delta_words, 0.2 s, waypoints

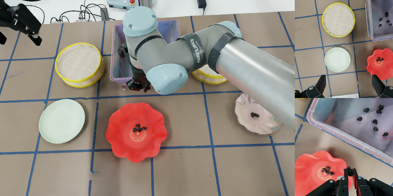R -34 616 317, 0 100 0, 85 0 52, 14. L -332 363 321, 0 100 0, 100 0 -9, 89. Camera 791, -4 91 41, 100 5 0

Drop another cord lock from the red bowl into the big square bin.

R right 5 up 43 away 51 tipaway 0 close 14 L right 0 tipaway 0 open 1
